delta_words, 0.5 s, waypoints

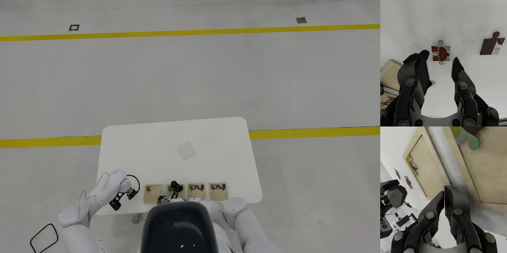R -196 1433 325, -57 73 38, 61 69 -39, 0. L -365 1414 359, 2 100 -1, -74 2 67, 31. Camera 1445, -1 87 50, 100 1 0

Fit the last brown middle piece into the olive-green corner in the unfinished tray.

R right 1 near 1 tipnear 1 L right 2 down 20 tipaway 0 open 1
